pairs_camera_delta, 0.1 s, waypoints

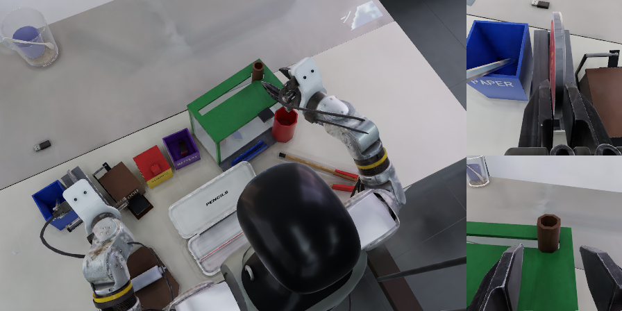R 85 -157 930, -64 -52 56, 74 -63 26, 45. L -292 85 909, -52 -35 78, 76 -60 24, 6. Camera 968, 0 -38 -92

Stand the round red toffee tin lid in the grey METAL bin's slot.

R: position x=+0 y=+1 z=+0 grip=-1 | L: position x=-1 y=+4 z=+6 rotation rx=-0.5 ry=-0.2 rz=-0.5 grip=-6
